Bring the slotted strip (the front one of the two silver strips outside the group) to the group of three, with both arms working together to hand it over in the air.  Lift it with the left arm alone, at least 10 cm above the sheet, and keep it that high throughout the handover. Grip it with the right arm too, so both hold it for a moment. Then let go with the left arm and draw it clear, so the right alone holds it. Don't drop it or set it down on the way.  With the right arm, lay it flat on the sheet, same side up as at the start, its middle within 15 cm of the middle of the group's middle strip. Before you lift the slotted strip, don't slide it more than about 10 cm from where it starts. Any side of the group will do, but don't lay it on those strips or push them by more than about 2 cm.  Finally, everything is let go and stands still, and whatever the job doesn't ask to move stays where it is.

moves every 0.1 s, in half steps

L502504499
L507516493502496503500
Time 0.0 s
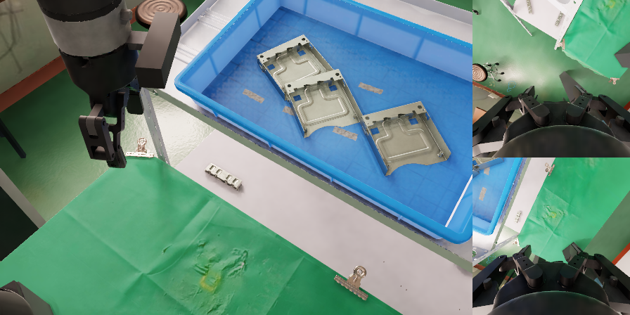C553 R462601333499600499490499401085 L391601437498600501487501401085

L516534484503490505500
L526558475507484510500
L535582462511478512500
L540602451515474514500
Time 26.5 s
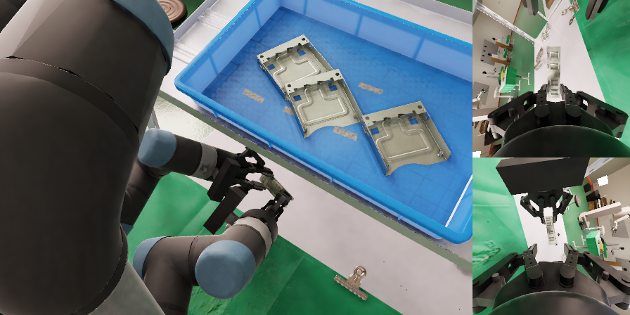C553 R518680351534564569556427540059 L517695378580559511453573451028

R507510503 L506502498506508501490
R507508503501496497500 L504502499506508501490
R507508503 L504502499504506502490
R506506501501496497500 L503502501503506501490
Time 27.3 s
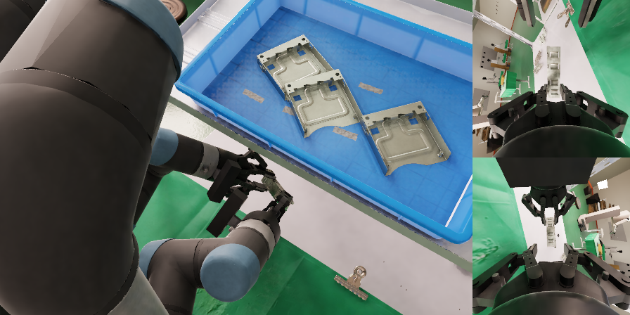C553 R519681352533563570553426542059 L517695376580560508449574456028

R507508503 L504502499504506502490
R506506501 L504500499
R503504501
R503504501
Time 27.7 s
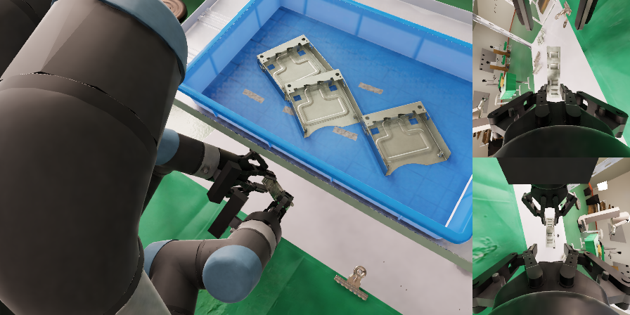C553 R519682352532563571552426542059 L518696376580560507448574458028

L502498503
L502498503
hold
hold
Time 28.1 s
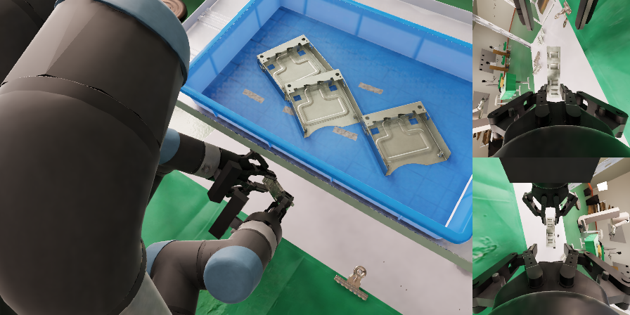C553 R519682352532563571552426542059 L518696376579560507447574458028

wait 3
R503504508
R505508514500498500500
R505512518
R507514522497498499500
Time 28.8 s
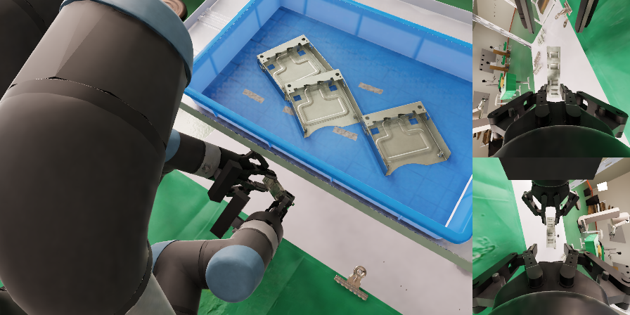C553 R520683353532563571552426542059 L518695376579560507448574458028

R506516523
R506514523496498501500
R505514521
R505514521
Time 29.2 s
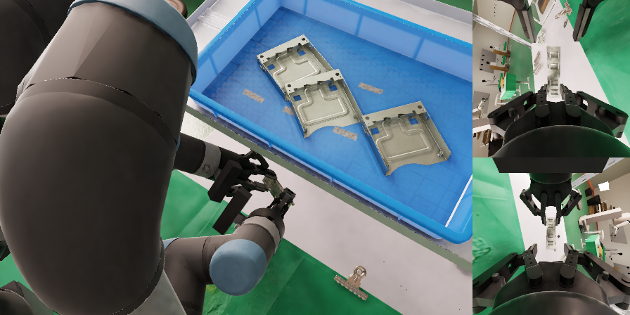C553 R521685355532564570552426544059 L518695376580560507448574458028

R505512518
R504512517
R505510514
R505510514
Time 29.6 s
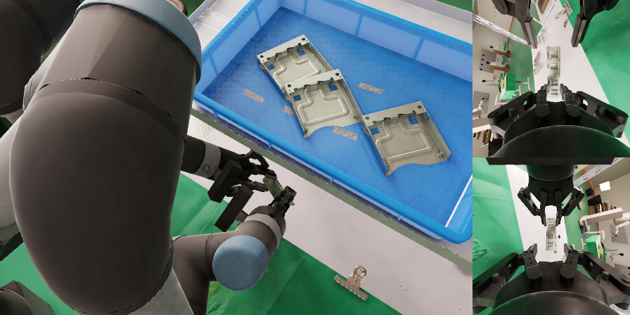C553 R522686357531564570552427544059 L518695376580560507448574458028

R503510512
R502508511
R502508511
R501506509
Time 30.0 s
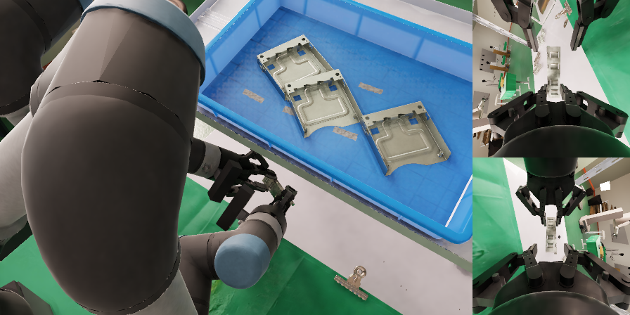C553 R522687358531564570552427544059 L518695376580560507448574458028

R501506509
R501506509
R501506509
R501506509
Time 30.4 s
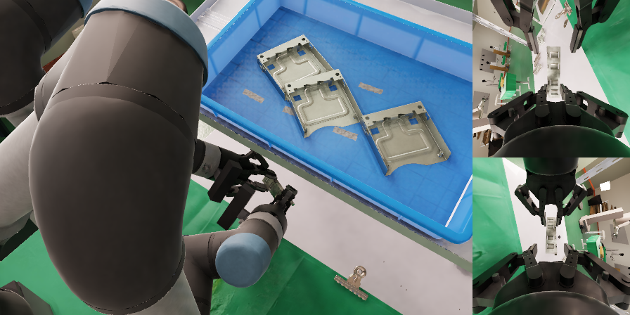C553 R522688359531564570552427544059 L518695376580560507448574458028

R501506509
R501506509
R501506509
R501506509
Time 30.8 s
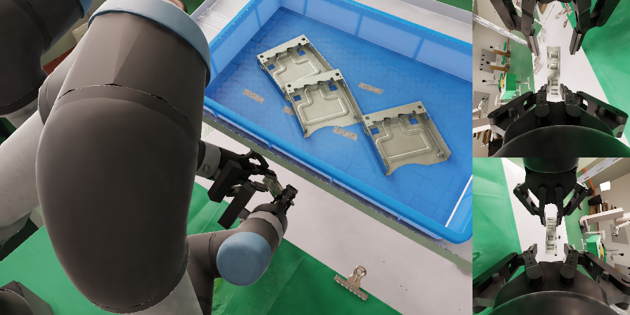C553 R523689359531564570552427544059 L518695376580560507448574458028

R501506509
R501504509
R500502507
R499502506
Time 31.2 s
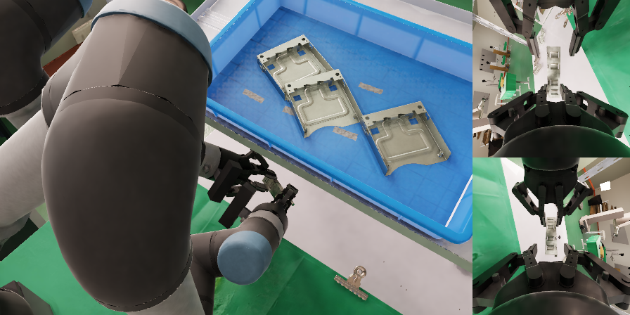C553 R523689360531564570552427544059 L518695376580560507448574458028

R498502504500498500460
R498502504500498500460
R498500504500498500460
hold
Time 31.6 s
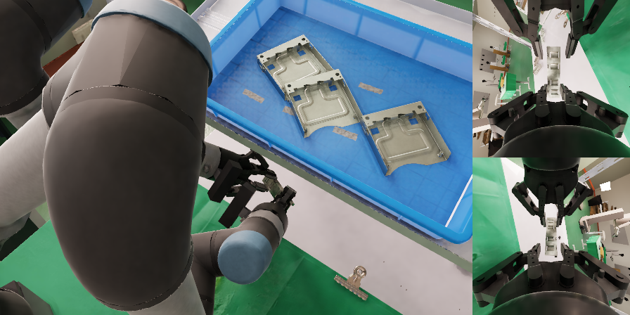C553 R523689361531564570551427544038 L518695376580560507448574458028

R498500501500500500460
R500500500500500500469
R500500500500500500472
R500500500500500500472
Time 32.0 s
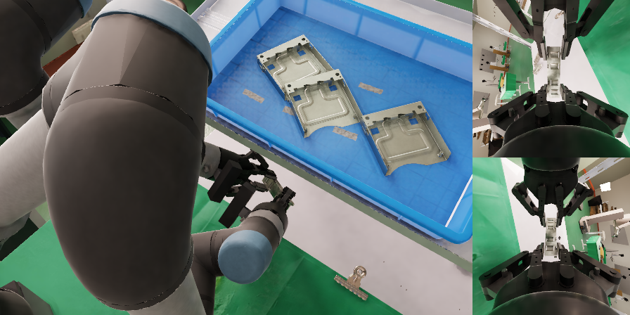C553 R523689361531564570551427544028 L518695376579560507448574458028

R500500500500500500472
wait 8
L498498501502500499531
L497498499502500499531
L493494500500500500531
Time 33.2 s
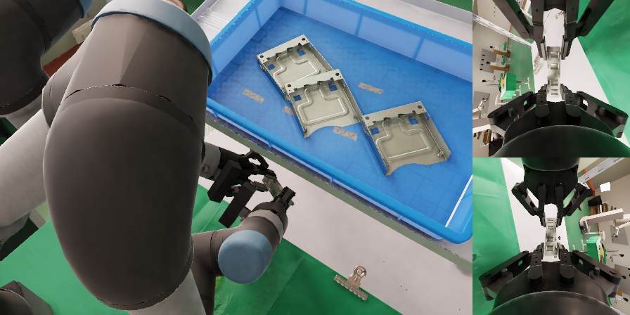C553 R523689361531564570551426544028 L518695376580560507448574458030

L489492498500500500531
L482486498500500500528
L473482496500500500513
R504496488 L466478496
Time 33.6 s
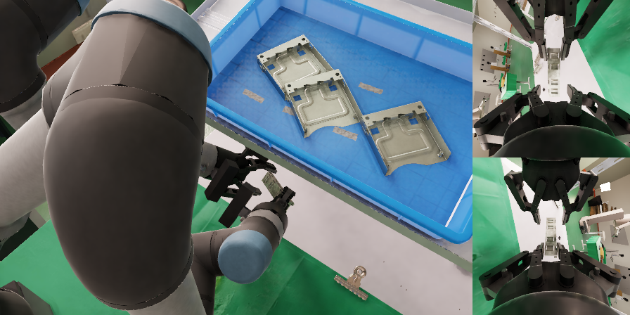C553 R523689361531564570551427544028 L516694376580560507448574458059

R509492477 L460478498498502501500
R512490468 L457478498
R520488462 L456480499496504501500
R525486462503502501490 L453482498494504502500
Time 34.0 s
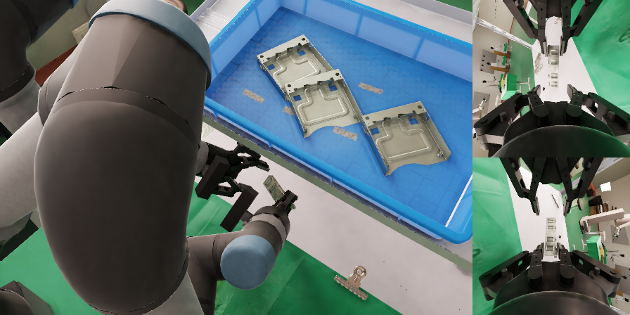C553 R524689358530564570552427545028 L511691376580560506448574458059

R529486461504504502490 L453482498494506502500
R535488462506504505490 L452484497494506502500
R540490466509506506490 L452486497494508502500
R542492466510506508490 L452488497492508503500
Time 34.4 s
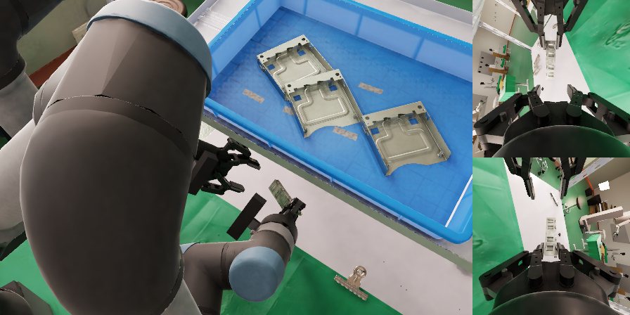C553 R527688354530563571554427542028 L506689375580560502446573457059

R546494471510508508490 L450490498493508504500
R547498473511508509490 L450490498493508504500
R548500477512508511490 L451490499493508504500
R549504479513508513490 L450490500493508504500
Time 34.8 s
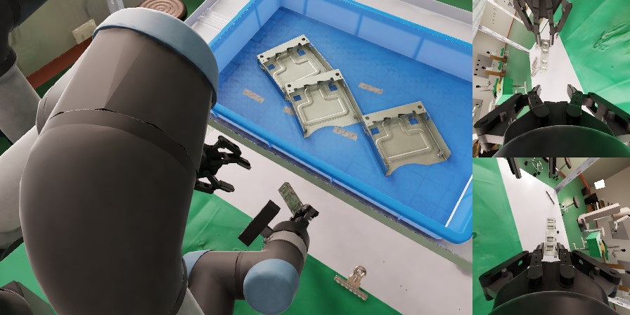C553 R532688351530561573558427538028 L500688375579561497444571457059

R548506482513508513490 L450492500492508503500
R549506484513508513490 L450492500492508503500
R550508485515510514490 L450492500492508503500
R549508486515510514490 L451494499493508504500
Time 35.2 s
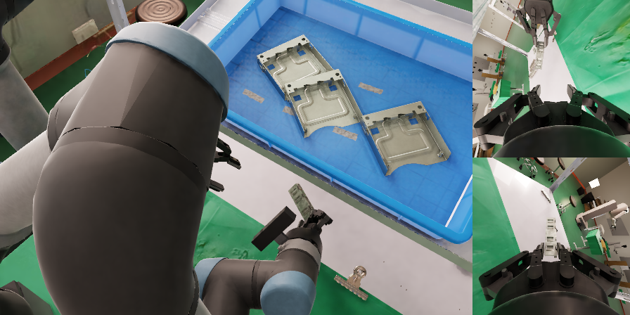C553 R538689349529559576563429532028 L495686374578562492441569457059

R550508488515510514490 L451494499493508504500
R550508488515510514490 L454494500493508504500
R551510490513510515490 L454494500493508504500
R551510490513510515490 L455494501493506504500
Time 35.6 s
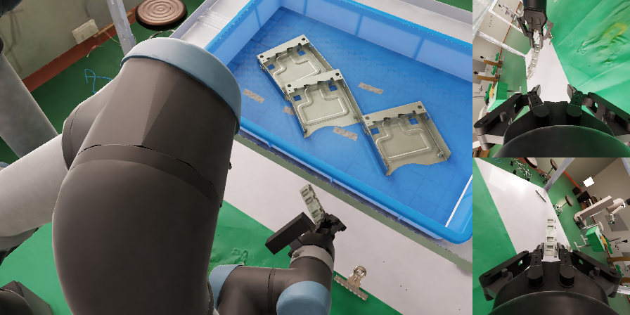C553 R544690348528556578568431525028 L489685373577563488439567457059

R549510491513510515490 L458496502495506503500
R550510492514508517490 L460496501495506503500
R550510492514508517490 L462498501495506503500
R550510492514508517490 L467498501495504503500
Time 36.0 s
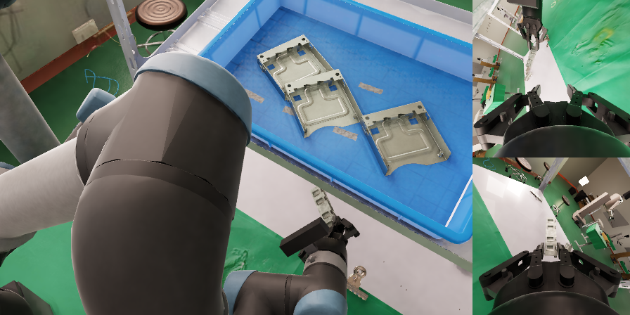C553 R549691348527554580574435519028 L484685373576563484437565457059

R550510492511510517490 L468498500497504502500
R550508492511510517490 L470498501497504502500
R550508492511510517490 L472498502
R552508494511510517490 L474498501498504504500
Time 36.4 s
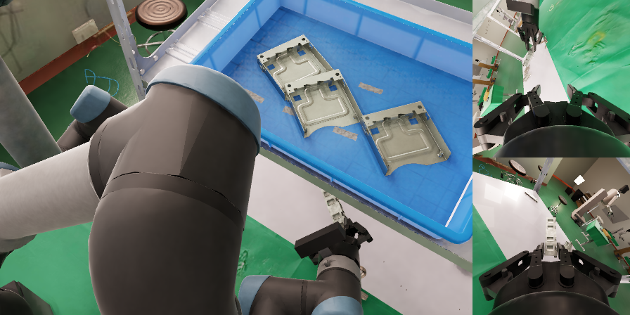C553 R555692347526552581578440514028 L481684373575563482436564458059

R552508494511510517490 L477498501
R552508494510510518490 L477500501
R550508495510510518490 L479500502497502502500
R550508495507510517490 L479500502
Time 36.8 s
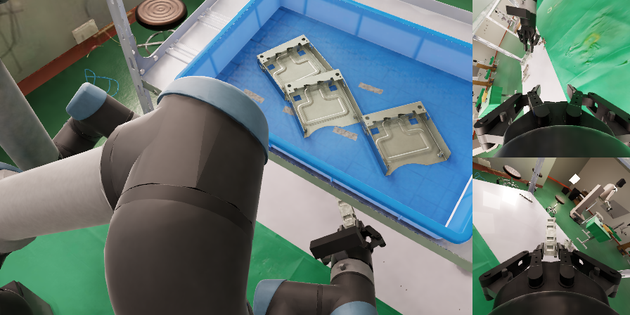C553 R561693347526551582583445508028 L479684373574564480435563458059

R550506495507510517490 L484500501
R551506497505510518490 L487500502
R549506498505508518490 L489500502
R549506498505508518490 L491502501
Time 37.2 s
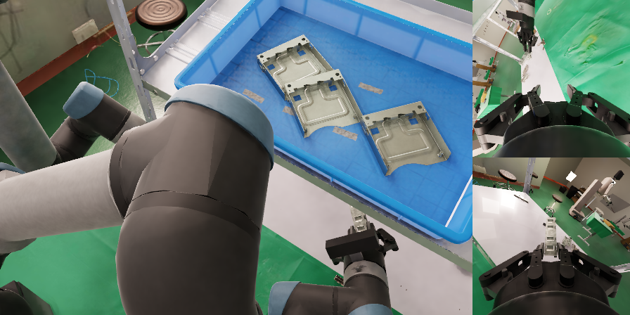C553 R567694346525551582587451503028 L477684373574564480435563457059

R549506498503508519490 L494502502
R549506498503508519490 L496502501
R549506498503510519490 L497502502
R549506498501510519490 L497502502
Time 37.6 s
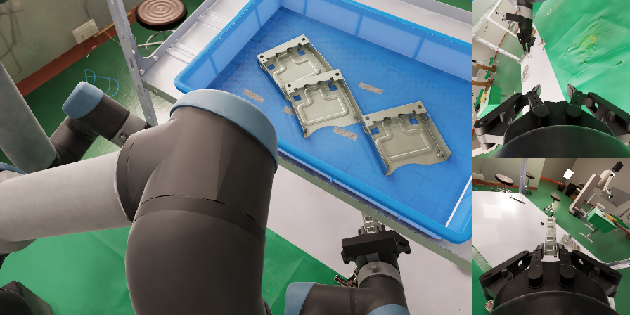C553 R573695346524551582591458500028 L477684373574564479435563457059

R549508498501510519490
R548508496500508517490
R550508495500508517490
R550510495500508517490
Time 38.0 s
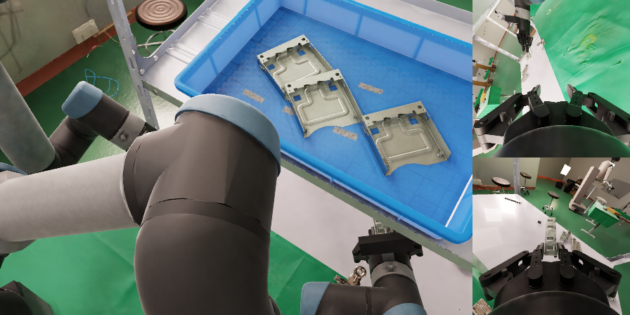C553 R579696346523553581594465496028 L476684373574564480434562457059

R550510495500508517490
R549512493498508518490
R547512495498508518490
R546514493497508517490
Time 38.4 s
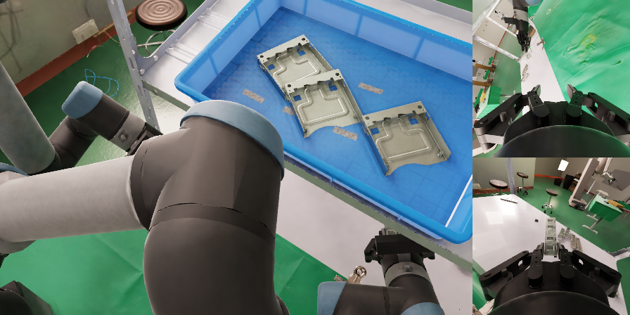C553 R585697345522555580596472493028 L476684373574564480434562457059

R546516493497508517490
R546516493498508516490
R548518492497508514490
R547520490497508514490
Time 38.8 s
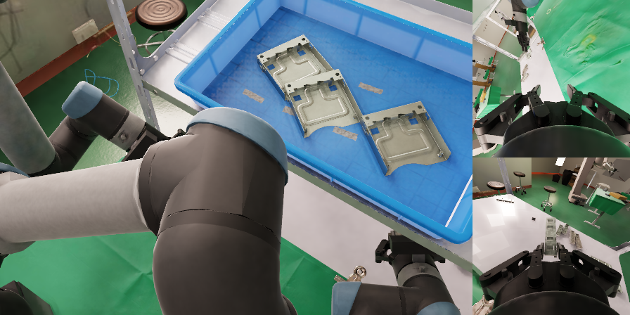C553 R590699344521558579597478491028 L476684373574564480434562457059

R545520491497508514490
R544522490497508514490
R544524490497508514490
R542524491496508512490
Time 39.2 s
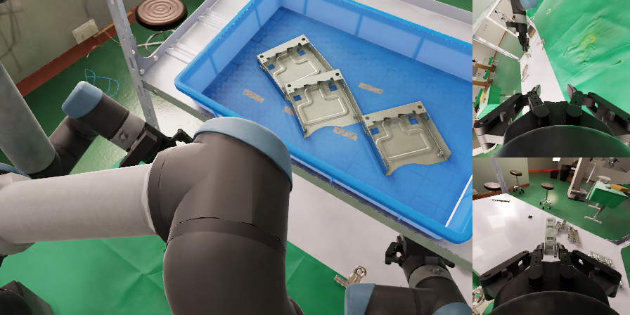C553 R595701343520560578598484488028 L476684373574564480434562457059

R542526491496508512490
R541528489495506511490
R539528490495506511490
R538530489495506511490
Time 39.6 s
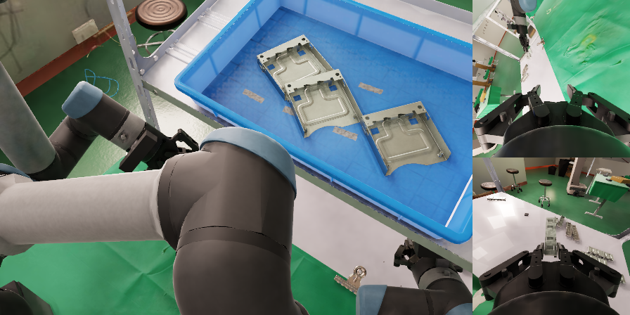C553 R600704342519562576598488485028 L476684373574564480434562457059

R538532489495506511490
R538532489495506511490
R537534490495506511490
R537534490496506508490
